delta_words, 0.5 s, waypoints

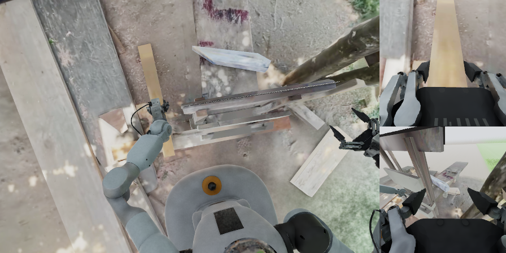R 500 858 79, -59 29 75, 80 3 61, 92. L -185 1457 223, -16 80 57, 97 2 25, 68. Camera 1524, 0 100 6, 100 0 0

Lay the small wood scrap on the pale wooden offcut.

R left 31 down 38 near 15 ccw 6 tipright 3 L left 57 up 115 near 90 tipnear 4 cw 21 tipright 2 close 40
